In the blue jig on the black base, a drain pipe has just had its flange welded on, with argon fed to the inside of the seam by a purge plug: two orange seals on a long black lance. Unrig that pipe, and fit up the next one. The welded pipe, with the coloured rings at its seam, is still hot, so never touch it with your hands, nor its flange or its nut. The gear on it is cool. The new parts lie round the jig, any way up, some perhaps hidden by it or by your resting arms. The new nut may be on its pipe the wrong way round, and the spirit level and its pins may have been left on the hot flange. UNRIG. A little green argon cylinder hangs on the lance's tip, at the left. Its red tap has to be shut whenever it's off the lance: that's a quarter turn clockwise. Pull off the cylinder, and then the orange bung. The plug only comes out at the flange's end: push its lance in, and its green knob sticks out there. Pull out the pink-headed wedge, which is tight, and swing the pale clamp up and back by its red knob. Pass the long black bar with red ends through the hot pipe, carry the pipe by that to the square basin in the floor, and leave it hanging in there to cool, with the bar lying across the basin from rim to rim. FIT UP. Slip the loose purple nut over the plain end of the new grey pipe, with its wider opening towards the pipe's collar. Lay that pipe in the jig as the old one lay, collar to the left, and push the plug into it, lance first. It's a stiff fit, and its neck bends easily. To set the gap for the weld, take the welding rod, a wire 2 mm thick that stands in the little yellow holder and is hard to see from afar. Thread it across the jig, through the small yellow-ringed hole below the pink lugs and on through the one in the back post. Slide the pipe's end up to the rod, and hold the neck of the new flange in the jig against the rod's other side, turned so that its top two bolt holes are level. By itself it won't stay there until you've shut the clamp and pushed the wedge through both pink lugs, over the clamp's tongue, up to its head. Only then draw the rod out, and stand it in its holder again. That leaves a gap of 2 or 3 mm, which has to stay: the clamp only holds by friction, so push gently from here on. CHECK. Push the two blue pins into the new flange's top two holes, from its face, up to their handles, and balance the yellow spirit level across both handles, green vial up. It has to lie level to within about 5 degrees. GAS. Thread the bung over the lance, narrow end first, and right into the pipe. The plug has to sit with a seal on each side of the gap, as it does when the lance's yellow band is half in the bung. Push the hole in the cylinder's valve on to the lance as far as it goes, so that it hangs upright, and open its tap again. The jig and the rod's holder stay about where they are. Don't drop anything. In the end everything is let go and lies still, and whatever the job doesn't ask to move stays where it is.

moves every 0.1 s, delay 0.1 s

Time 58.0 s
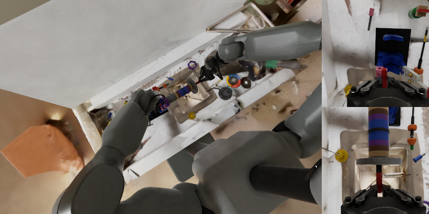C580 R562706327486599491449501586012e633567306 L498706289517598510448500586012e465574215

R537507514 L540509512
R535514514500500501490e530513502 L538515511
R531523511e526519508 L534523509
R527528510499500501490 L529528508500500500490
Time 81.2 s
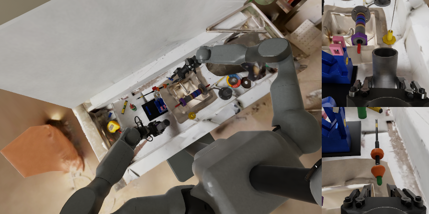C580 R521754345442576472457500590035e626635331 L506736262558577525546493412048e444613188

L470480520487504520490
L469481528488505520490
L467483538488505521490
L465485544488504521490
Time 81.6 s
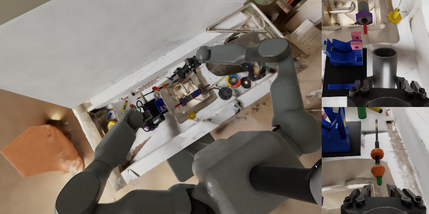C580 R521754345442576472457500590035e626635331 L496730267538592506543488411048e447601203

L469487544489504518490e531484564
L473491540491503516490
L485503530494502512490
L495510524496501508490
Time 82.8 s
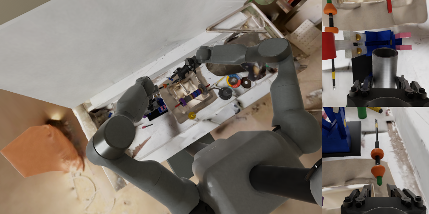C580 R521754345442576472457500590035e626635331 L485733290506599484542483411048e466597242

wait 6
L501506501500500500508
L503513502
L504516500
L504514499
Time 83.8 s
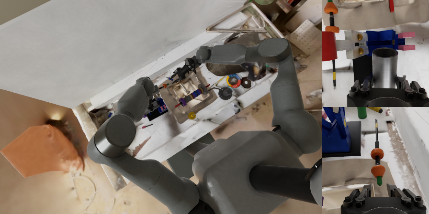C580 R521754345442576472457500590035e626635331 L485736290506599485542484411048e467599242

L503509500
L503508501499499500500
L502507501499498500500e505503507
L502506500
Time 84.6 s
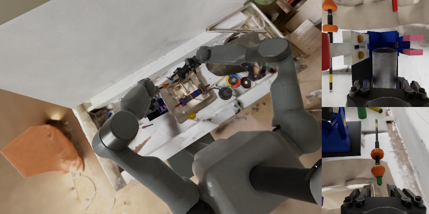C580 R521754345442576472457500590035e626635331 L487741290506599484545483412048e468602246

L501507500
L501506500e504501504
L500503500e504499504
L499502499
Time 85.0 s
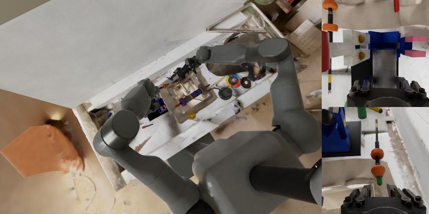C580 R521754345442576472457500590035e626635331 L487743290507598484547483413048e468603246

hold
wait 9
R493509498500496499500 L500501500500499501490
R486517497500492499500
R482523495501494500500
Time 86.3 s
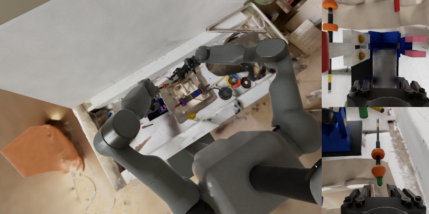C580 R520755345443576470454501589035e623636331 L487743290506599484547483414048e469603247

R483524493
R490518492
R493511495
R497505500500500500466
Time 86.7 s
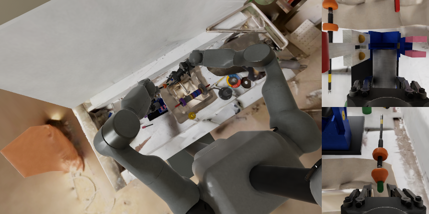C580 R514763342444577468451500587035e615642330 L487743290506599484547483414048e469603247

R499502501500500500466
R500500502500500500478
R500500502500500500488
R500500502500500500488
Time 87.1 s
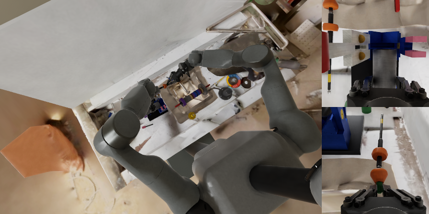C580 R513764342444577468451500587013e614643330 L487743290506599484547483414048e469603247

R500500501500500500488
R501490501
R502481502
R510478510
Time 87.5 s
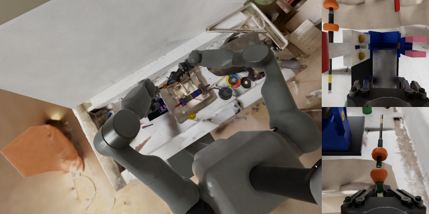C580 R513762341445577468450501587013e615642330 L487743290506599484547483414048e469603247

R519481518
R533480529501501499490 Le504497503
R543475536 Le504497503
R549470542501501499490
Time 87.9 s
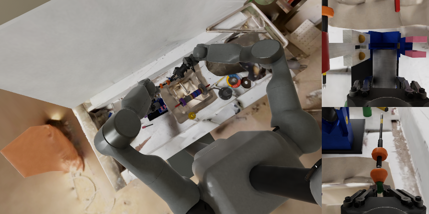C580 R522754348445577467450501587013e622636331 L487743290506599484548483414048e469602247

R553470545501502498490
R552474540
R551478532e534492496
R544488513e536495494
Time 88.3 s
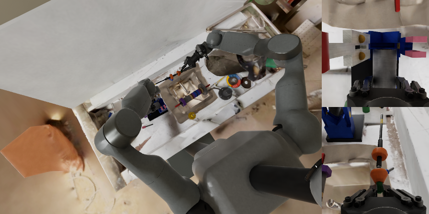C580 R539744360446578468451502587013e632630331 L487743290506599484548483414048e470602247

R536494500
R528497471500501502490
R525498454
R520498439498500502490
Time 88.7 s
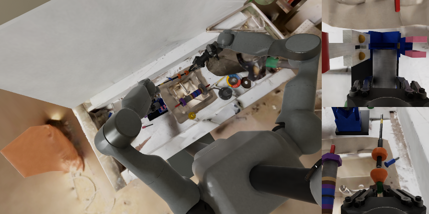C580 R554741357446578470452500588013e648627327 L487743290506599484548483414048e470602247

R515497437
R511497448
R508497460499500502490
R504498481
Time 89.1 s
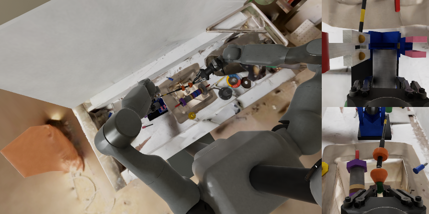C580 R559741335444577469452501587013e662624321 L487743290506599484548483414048e470602247

R503499493
R501499501
hold
hold
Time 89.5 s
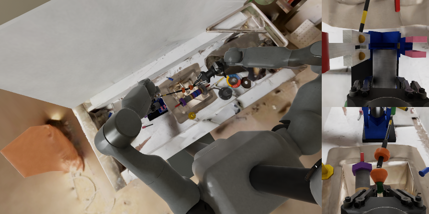C580 R560741331444576468452501588013e665624319 L487743290506599484548483414048e470602247

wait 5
R507498504
R514496507
R513496509500498500490
R510497510500497500490
R503499508500493500490
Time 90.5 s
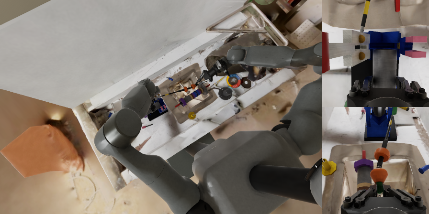C580 R564739333444576467450501586013e667624318 L487743290506599484548483414048e470602247

R499500506500489501490
R496502506500488501490
R497503506500488500490
R493503501500491500490
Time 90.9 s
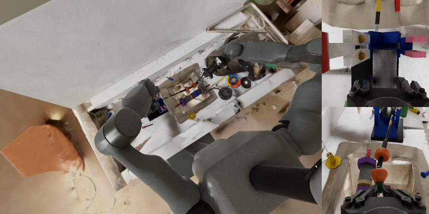C580 R565739335449575459437500578013e661624322 L487743290506599484548483414048e470602247

R488503498500495500490
R487504494
R486504493
R491502495
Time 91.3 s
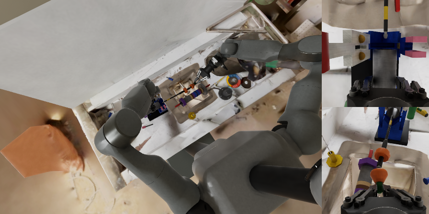C580 R561740334451575456433500574013e655625324 L487743290506599484548483414048e470602247

R496500496
R498500499
hold
hold
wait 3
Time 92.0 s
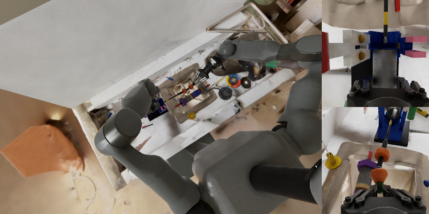C580 R559741333452575455432500574013e654625325 L487743290506599484548483414048e470602247

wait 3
R495501497
R489501494
R478500487
R469499481
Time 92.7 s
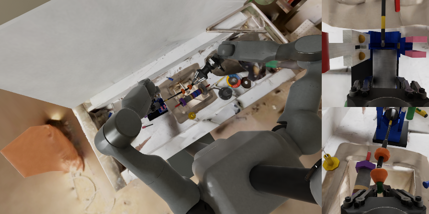C580 R556741333451575456433500574013e652625326 L487743290506599484548483414048e470602247

R462499476
R459499473
R458499472
R458499472
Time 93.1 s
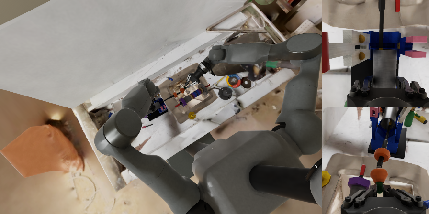C580 R541741325451575456433500575013e644626328 L487743290506599484548483414048e470602247

R460500473
R462500474
R473499479499500500490
R482499485500501500490e493506501
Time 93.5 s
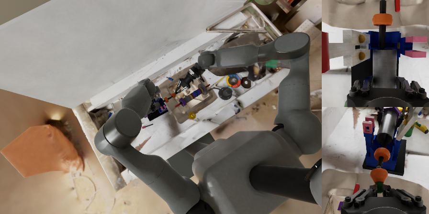C580 R526741316451575456433500575013e635627330 L487743290506599484548483414048e470602247

R492500490500506500490e507506499
R496500490500510501490
R501500491499511501490
R501499491499512500490
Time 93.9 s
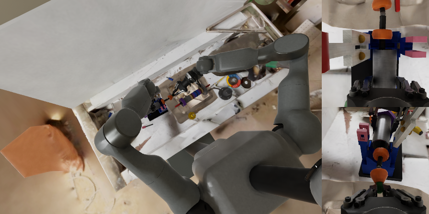C580 R522741313447575461440500580013e635628330 L487743290506599484548483414048e470602247

R500499492499512500490
R500498491499511500490
R502499494500506500490
R502499496
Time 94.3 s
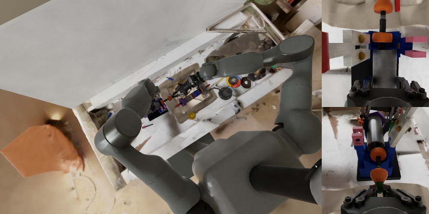C580 R522741311441575470455500589013e641629329 L487743290506599484548483414048e470602247

hold
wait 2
R498499499500498500490
R495499497500497500490
R491499497501497500490
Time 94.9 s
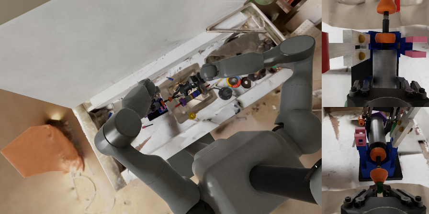C580 R522741310441575470455501589013e642630329 L487743290506599484548483414048e470602247

R490499497
R491499496
R491499496
R488500494
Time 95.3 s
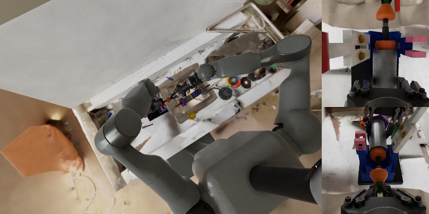C580 R518740308442575469453500588013e638630330 L487743290506599484548483414048e470602247

R485500492
R482499490
R481498488
R481498488
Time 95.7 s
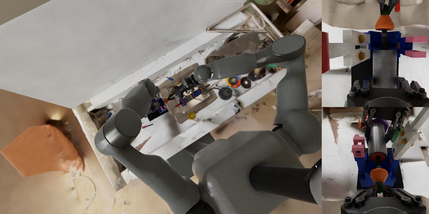C580 R514741306442576470453500588013e634631330 L487743290506599484548483414048e470602247

R480498488
R487498492
R494498495
R498499498
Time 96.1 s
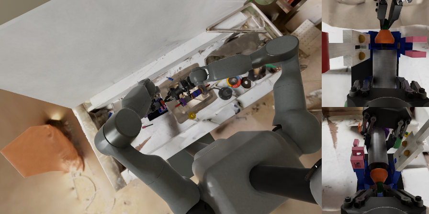C580 R508741303442576470453500588013e629632331 L487743290506599484548483414048e470602247

R498499498
R498499498
R498499498
R498499498
R498499498
R499499498
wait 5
R497499497500499499490
R495498496
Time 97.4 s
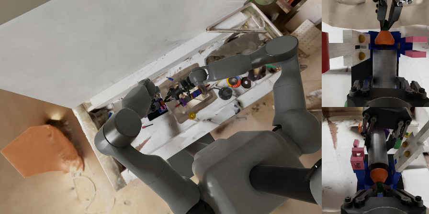C580 R508741303442576469453500588013e628632331 L487743290506599484548483414048e470602247

R493498496
R494499497
R493500498
R493500497
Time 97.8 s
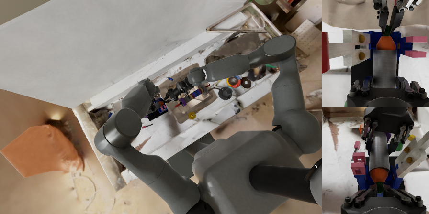C580 R506740301443576469452500588013e626632331 L487743290506599484548483414048e470602247

R491500495
R490499494
R491499495
R493499496
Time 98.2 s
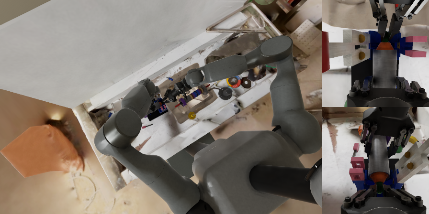C580 R503740300443576469452500588013e623632331 L487743290506599484548483414048e470602247

R494499496
R494499496
R494499497
R494499497
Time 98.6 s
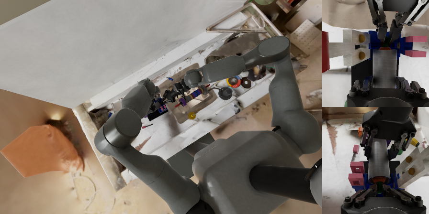C580 R501740299443576469452500588013e621633331 L487743290506599484548483414048e470602247

R496499497
R497499498
R498499499
hold
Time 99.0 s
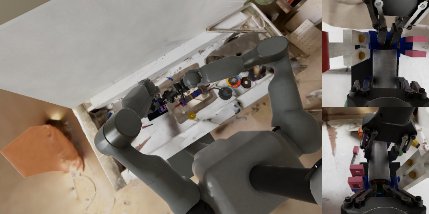C580 R499740298443576469452500588013e620633331 L487743290506599484548483414048e470602247

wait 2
R500499499500500500514
R500499499500500500512
R500500500500499500510
R501502501
R501502502
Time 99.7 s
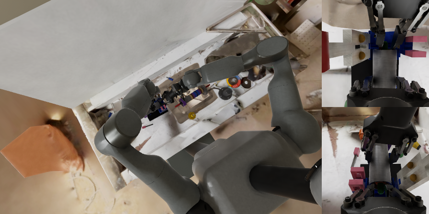C580 R499740297443576468452500588023e620633331 L487743290506599484548483414048e470602247

R502502502
R502502502
R509495506
R517488510
R528482514499501501500
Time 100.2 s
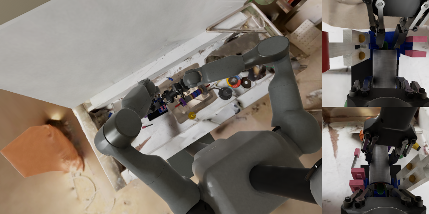C580 R500738298443575468451500587024e622632331 L487743290506599484548483414048e470602247

R535481516497501502500
R538487511492500507500
R537493507488500511500
R543502503484501511500
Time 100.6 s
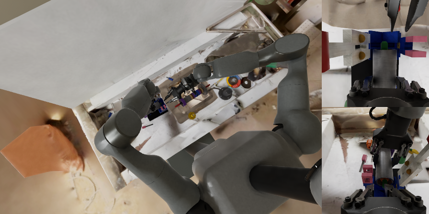C580 R508728299438568461449502586024e635629330 L487743290506599484548483414048e470602247

R544504502483501512500
R545505501482501513500
R547506499482501514500
R552508498484500514500
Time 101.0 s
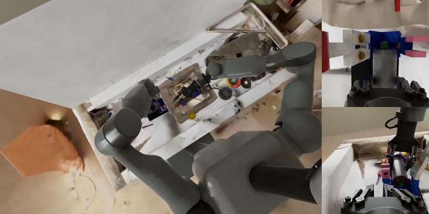C580 R525724295426537443443512581024e651638325 L487743290506599484548483414048e470602247

R557508495486500514500
R562509493491501513500e532525478
R566510491495501512500e536522475
R553510494498502508500
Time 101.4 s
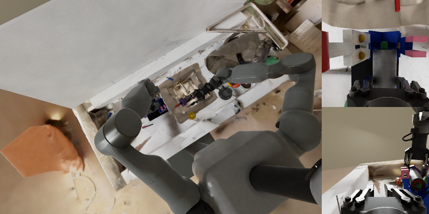C580 R546722291423507437438510577024e662647319 L487743290506599484548483414048e470602247

R538511497500502504500
R531507496501501503500
R532507497501502503500
R527507497501502502500e527517469
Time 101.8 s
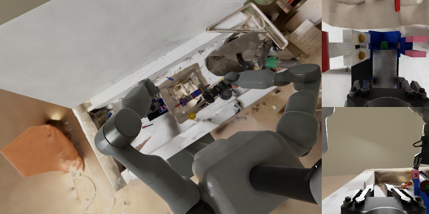C580 R558723289422500437437504577024e672653310 L487743290506599484548483414048e470602247

R521507498501502501500
R519507497500502501500
R519506497500501501500
R513507498
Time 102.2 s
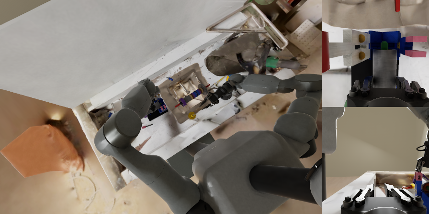C580 R567723287422497438438499578024e680660300 L487743290506599484548483414048e470602247

R506506499
R503504499
R503504499
R503504499
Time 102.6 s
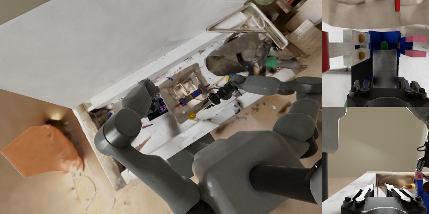C580 R569723287421496438438499579024e681661297 L487743290506599484548483414048e470602247

R503504499
R503504500
R502503500
R502503500
R502503500
R502503500
R502503500
R502503500
hold
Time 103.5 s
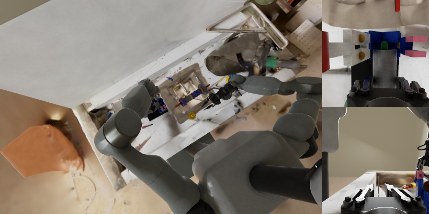C580 R569724287421497438438499579024e682661297 L487743290506599484548483414048e470602247

hold
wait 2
R491500494
R483500487
R478497481
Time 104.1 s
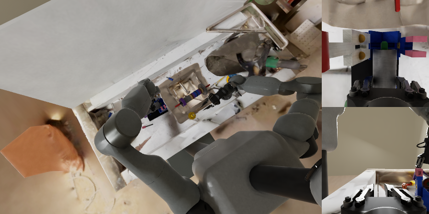C580 R568725286421498439439500579024e681661297 L487743290506599484548483414048e470602247

R477496481
R483496486e499511493
R489496490e501511491
R494497495500500501476
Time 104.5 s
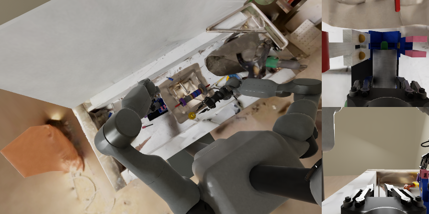C580 R561725281421498438438500579024e680664296 L487743290506599484548483414048e470602247

R497497497499500501476
R498497499500500501486
R498498499
R498498499
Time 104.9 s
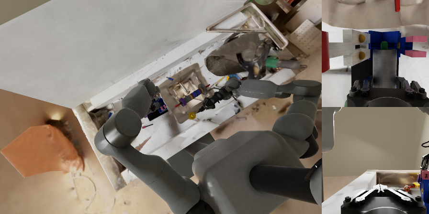C580 R560725280421498439439500579001e681665295 L487743290506599484548483414048e470602247

R498497499
R499485499
R499473499
R499463500
